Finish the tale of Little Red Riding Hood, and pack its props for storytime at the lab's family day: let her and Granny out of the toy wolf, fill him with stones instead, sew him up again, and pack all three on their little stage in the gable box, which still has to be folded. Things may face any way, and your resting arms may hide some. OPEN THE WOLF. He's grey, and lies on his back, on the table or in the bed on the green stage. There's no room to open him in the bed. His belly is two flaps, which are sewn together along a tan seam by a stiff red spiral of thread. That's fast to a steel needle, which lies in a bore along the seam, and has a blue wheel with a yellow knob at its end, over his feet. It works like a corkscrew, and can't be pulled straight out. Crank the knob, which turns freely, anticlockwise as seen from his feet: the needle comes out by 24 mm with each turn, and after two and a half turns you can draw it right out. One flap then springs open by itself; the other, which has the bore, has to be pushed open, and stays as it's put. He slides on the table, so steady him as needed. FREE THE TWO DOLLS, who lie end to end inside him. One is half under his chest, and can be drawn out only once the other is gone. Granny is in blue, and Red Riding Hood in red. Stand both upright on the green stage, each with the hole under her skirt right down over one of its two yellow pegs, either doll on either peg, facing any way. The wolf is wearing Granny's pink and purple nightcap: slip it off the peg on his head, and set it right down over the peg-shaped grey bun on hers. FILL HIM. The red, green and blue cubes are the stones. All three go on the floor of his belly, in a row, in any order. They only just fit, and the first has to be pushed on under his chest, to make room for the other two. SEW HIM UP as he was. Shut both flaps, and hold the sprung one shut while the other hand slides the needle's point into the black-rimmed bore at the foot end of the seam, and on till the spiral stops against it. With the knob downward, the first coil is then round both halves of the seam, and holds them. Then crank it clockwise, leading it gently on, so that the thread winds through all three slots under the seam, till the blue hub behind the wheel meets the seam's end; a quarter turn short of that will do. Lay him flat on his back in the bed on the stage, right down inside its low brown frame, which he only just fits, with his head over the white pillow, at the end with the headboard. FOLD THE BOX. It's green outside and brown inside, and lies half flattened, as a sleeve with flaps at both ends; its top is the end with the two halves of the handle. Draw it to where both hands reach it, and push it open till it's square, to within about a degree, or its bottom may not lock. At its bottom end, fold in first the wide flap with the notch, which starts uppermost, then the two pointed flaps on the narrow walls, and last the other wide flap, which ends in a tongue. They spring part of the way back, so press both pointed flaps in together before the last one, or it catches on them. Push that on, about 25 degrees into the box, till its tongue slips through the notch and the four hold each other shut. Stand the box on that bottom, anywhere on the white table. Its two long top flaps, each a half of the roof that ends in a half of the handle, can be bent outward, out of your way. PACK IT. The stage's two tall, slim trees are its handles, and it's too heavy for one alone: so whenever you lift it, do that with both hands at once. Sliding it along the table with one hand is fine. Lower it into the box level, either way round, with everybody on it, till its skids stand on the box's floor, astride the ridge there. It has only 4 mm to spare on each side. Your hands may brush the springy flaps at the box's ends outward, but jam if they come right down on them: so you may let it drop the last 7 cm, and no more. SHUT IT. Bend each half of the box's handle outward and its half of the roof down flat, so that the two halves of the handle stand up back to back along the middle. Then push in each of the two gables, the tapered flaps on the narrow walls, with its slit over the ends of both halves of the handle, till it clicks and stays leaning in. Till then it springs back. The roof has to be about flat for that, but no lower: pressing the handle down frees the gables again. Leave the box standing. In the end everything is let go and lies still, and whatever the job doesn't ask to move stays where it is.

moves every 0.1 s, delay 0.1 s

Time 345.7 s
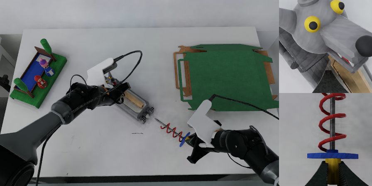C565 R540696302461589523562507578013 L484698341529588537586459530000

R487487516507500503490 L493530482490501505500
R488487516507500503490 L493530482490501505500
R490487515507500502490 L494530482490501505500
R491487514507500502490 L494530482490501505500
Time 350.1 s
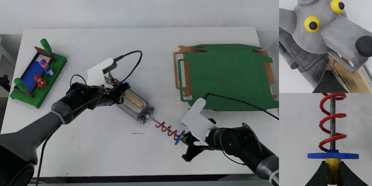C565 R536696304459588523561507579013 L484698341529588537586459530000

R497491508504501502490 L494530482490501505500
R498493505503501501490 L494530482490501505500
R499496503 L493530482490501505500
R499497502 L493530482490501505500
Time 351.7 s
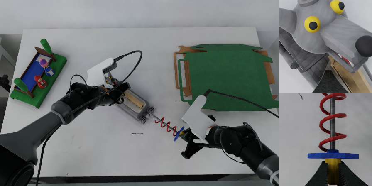C565 R536694306458587527561505579013 L484698341529588537586459530000

L494530482490501505500
L493530482490501505500
L493530482490501505500
L493530482490501505500
L493530482490501505500
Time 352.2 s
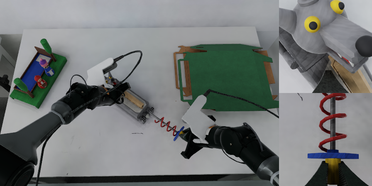C565 R536693306458587527562505579013 L484698341529588537586459530000

L493530482490501505500
L493530482490501505500
L493530482490501505500
R498499502 L493530482490501505500
R495497504 L493530482490501505500
R494496506 L493530482490501505500
R494495507 L493530482490501505500
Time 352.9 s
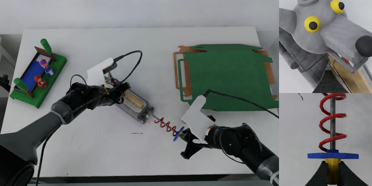C565 R535693306458587527561505579013 L484698341529588537586459530000

R494495507500500501490 L493530482490501505500
R493495507 L493530482490501505500
R493495507 L494530482490501505500
R493495507 L494530482490501505500
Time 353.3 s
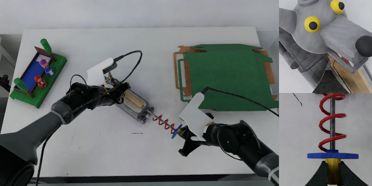C565 R534692308458586528561505579013 L484698341529588537586459530000

R495496505 L493530482490501505500
R497498503 L493530482490501505500
R498499502 L493530482490501505500
R498499501 L493530482490501505500
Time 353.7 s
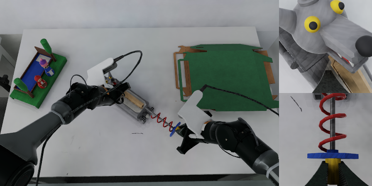C565 R532691309458586528562505579013 L484698341529588537586459530000

R498499501 L493530482490501505500
R498498501 L493530482490501505500
R499498502 L493530482490501505500
R499498502 L493530482490501505500
R498498502 L493530482490501505500
R499498502 L493530482490501505500
R499499502 L494530482490501505500
R499499501 L494530482490501505500
R499499501 L493530482490501505500
R499499502 L493530482490501505500
R499499502 L493530482490501505500
R499499501 L493530482490501505500
R499499501 L493530482490501505500
R499498502 L493530482490501505500
R499498502 L493530482490501505500
R499499502 L493530482490501505500
R499499501 L493530482490501505500
R499498501 L493530482490501505500
R499498502 L493530482490501505500
R499498502 L493530482490501505500
R499499501 L493530482490501505500
R498498502 L494530481490501505500
R498498502500499501490 L494530482490501505500
R498498502 L493530482490501505500
R498498502 L493530482490501505500
R498498502 L493530482490501505500
R498498502 L493530482490501505500
R498498502 L493530482490501505500
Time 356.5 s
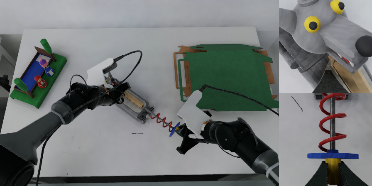C565 R532691309458586528561505579013 L484698341529588537586459530000

R498498502 L493530482490501505500
R498498502 L493530482490501505500
R498498502 L493530482490501505500
R499498502 L493530482490501505500
R499499501 L493530482490501505500
L493530482490501505500
L493530482490501505500
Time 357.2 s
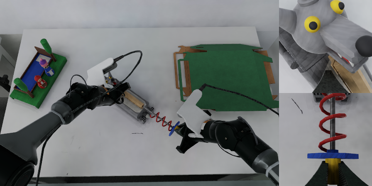C565 R532691309457586528561505579013 L484698341529588537586459530000

L493530482490501505500
R498499501 L493530482490501505500
R496499503 L494530481490501505500
R495499504 L494530481490502505500
R494500503 L493530482490501505500
R493500503 L493530482490501505500
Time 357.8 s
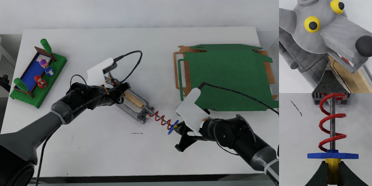C565 R531691311457586527561505579013 L484698341529588537587459529000

R493499503 L493530482489501505500
R495499503 L493530482489501505500
R498499502 L493530482490501505500
L494530481490501505500
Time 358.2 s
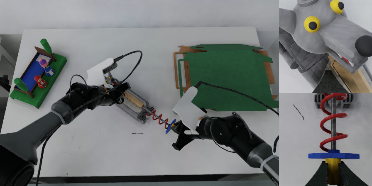C565 R529691311457586526561506579013 L484698341529588537587459529000

L494530481489501505500
L493530482489501505500
L493530482490501505500
L494530481490501505500
L494530481489501505500
L493530482489501505500
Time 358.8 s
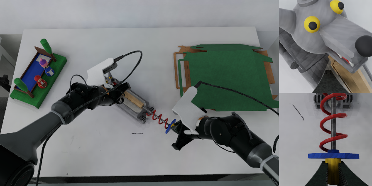C565 R529691311457586527561506579013 L484698341529588537587459529000

L493530482490501505500
L493530482490501505500
R495499503 L494530481489501505500
R491499506 L493530482489501505500
R492499506 L493530482490501505500
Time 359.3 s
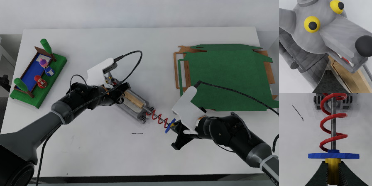C565 R528691312457586527561506579013 L484698341529588537587459529000

R492499506 L494530481490501505500
R492499506 L494530481490501505500
R492499507 L493530482489501505500
R495499505 L493530482489501505500
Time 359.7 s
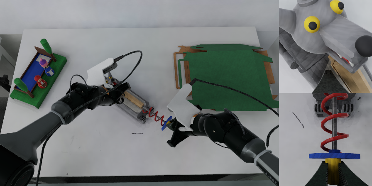C565 R525691314457586527561506579013 L484698341529588537587459529000

R495500504 L493530482490501505500
R494500504 L494530481490501505500
R493500505 L494530481489501505500
R494500505 L493530482489501505500
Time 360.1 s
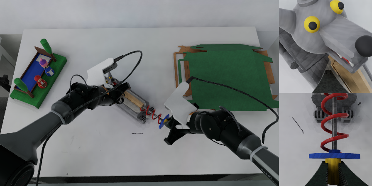C565 R523691315457586527561506579013 L484698341529588537587459529000

R497500503 L493530482490501505500
R499499502 L493530482490501505500
L494530481489501505500
L494530482490501505500
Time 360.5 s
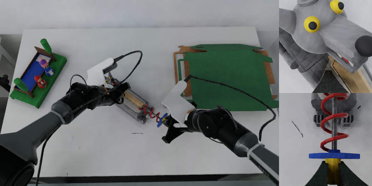C565 R522691316457586527561505579013 L484698341529588537587459529000

L494530482490501505500
L493530482489501505500
L493530482489501505500
L493530482490501505500
L494530481490501505500
R502501503 L493531481490501505500
R504502505 L492531480490501505500
R506504508499499500490 L491531479490501505500
R506505509 L490532478490501505500
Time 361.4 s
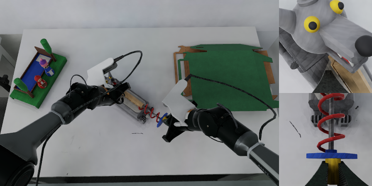C565 R523691317457586527561505579013 L484698341529588537587459529000

R506507507 L491532479489501505500
R505508505 L491532478489501506500
R504510503 L491532478489501506500
R503512502 L491532478489501506500
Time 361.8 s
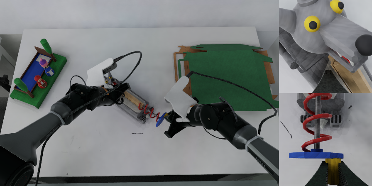C565 R525693321457586526561506579013 L484698341529588537586459529000

R502513500 L491532479489501506500
R501514498 L491532479489501506500
R499514496 L491532479488501506500
R498514494 L490532479488501506500
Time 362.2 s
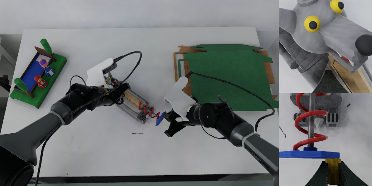C565 R525697322457586526560506579013 L484698341529588538586459529000

R496513492 L490532479489501506500
R495512491 L491532478489501506500
R494510489 L491532478489501506500
R493509488 L491532478488501505500
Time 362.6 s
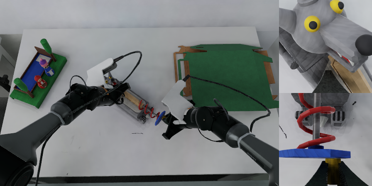C565 R523700321457586526560506580013 L484698341529588538586459529000

R493506488 L491532479488501506500
R492504487 L491532478489501506500
R492502488 L491532478489501506500
R493500489 L491532478488501506500
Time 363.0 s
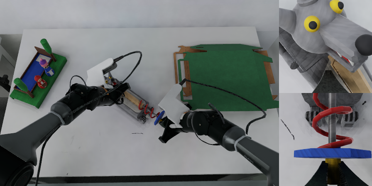C565 R520702318456586526561507579013 L484698341529588538586459529000

R492497489 L491532478488501505500
R492494489501499500490 L491532478489501506500
R492491491 L491532478489501506500
R493489492 L491532478488501506500
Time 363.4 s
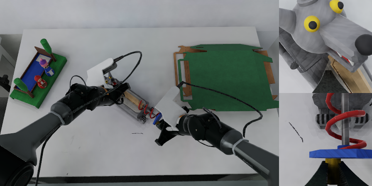C565 R518701316457586527562507578013 L484698341530588538586459529000

R495486494 L491532479488500506500
R495483496 L491532478488501505500
R497482498 L491532478488501505500
R498482500 L491532478489501506500
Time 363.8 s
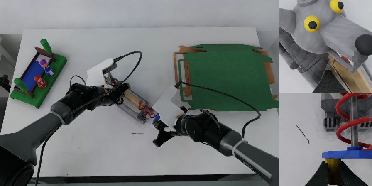C565 R516698315458587526562507578013 L484698341530588538586459529000

R500482503 L491532478489501506500
R501482505 L491532478488501506500
R501485504503498501490 L491533478488500506500
R502487506503499501490 L491533478488501506500
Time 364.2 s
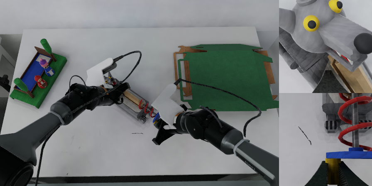C565 R516695315458587525562508578013 L484698342530588538586458529000

R503487508503499501490 L491533478488501506500
R504487509503499501490 L491533478488501506500
R505489510503500501490 L491533478488501506500
R505491511 L491533477488501506500
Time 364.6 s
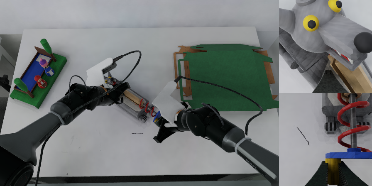C565 R517694317458587525560506580013 L484698342530588538586458529000

R505492511 L491533477488501506500
R504492509501502502490 L491533477488501506500
R502493507501503502490 L490533477488501506500
R502494506501503502490 L491533477488501506500
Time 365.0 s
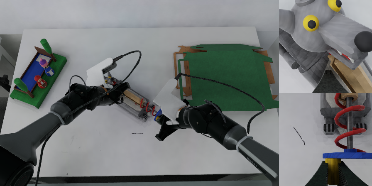C565 R518693318458587525558505581013 L484698342530588538586458529000

R501495506501503502490 L491533477488501506500
R501495506501503502490 L490533477488501506500
R501495506501503502490 L490533477488501506500
R501495506501503502490 L491533477488501506500
R501495506501503503490 L491533477488502506500
R501495506501503502490 L491533477488501506500
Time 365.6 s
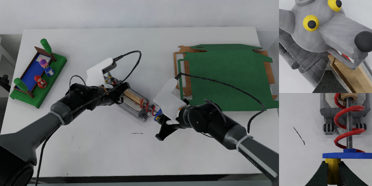C565 R518693318458587525558505581013 L484698342530588538586458529000

R501496505501503502490 L490533477488501506500
R500496504501503502490 L491533477488501506500
R500496504501503502490 L491532477488501506500
R500496504501503502490 L491532477488501506500
